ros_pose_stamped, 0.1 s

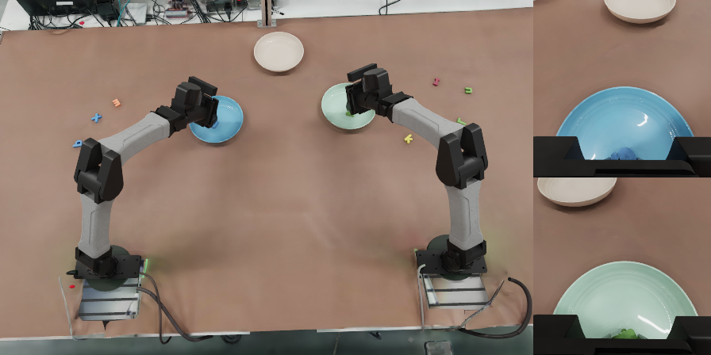R 542 -281 49, 66 30 -69, 41 -91 0, 30. L 503 221 55, 62 -38 -68, -52 -85 0, 29. Camera -106 6 1023, 36 2 -93, -1 -100 -3
right_pose: {position: {x: 0.5416, y: -0.2807, z: 0.0486}, orientation: {x: -0.899, y: -0.193, z: -0.385, w: 0.082}}
right_gripper: {position: 0.0299}
left_pose: {position: {x: 0.5031, y: 0.2213, z: 0.0553}, orientation: {x: 0.883, y: -0.247, z: 0.383, w: 0.109}}
left_gripper: {position: 0.0292}

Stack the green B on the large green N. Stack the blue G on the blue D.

right_pose: {position: {x: 0.5384, y: -0.2848, z: 0.0341}, orientation: {x: -0.903, y: -0.193, z: -0.376, w: 0.084}}
right_gripper: {position: 0.0274}
left_pose: {position: {x: 0.5022, y: 0.2252, z: 0.0357}, orientation: {x: 0.889, y: -0.249, z: 0.369, w: 0.106}}
left_gripper: {position: 0.0267}
